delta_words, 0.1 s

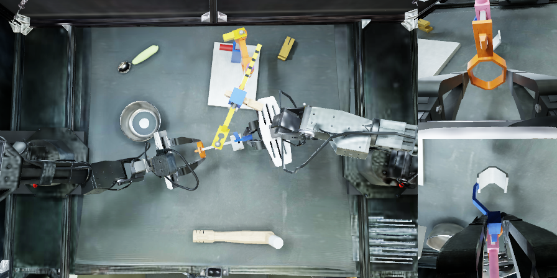R 83 710 60, -36 93 -5, 24 5 -97, 12. L -47 779 31, 90 36 26, 23 13 -97, 43. Camera 855, -2 100 8, 100 2 0

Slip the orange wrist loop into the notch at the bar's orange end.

R left 1 tipaway 0 close 12 L open 19
